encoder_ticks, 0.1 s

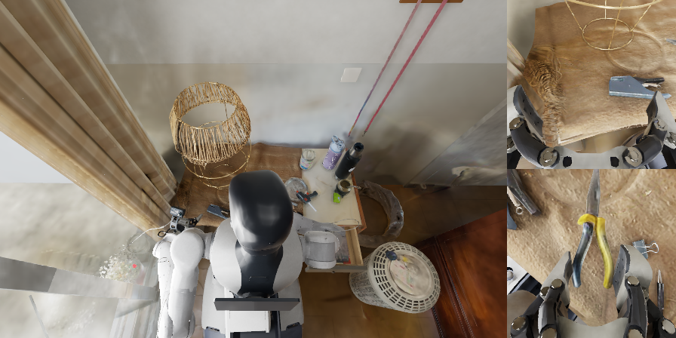R joints -68 -57 23 -129 -67 34 73, 301 28 71, 47 42 -77, 66 -75 0, 49. L joints 155 -84 -122 -131 68 -36 2, 247 343 150, 92 -26 -29, -27 -96 0, 126. Camera -196 -3 1348, 50 1 -86, 1 -100 -1
1280,1399,2312,583,1290,2433,2875,49,3813,1089,661,560,2819,1641,2074,126

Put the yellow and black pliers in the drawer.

1281,1399,2313,580,1288,2434,2870,6,3813,1089,661,560,2819,1641,2074,126
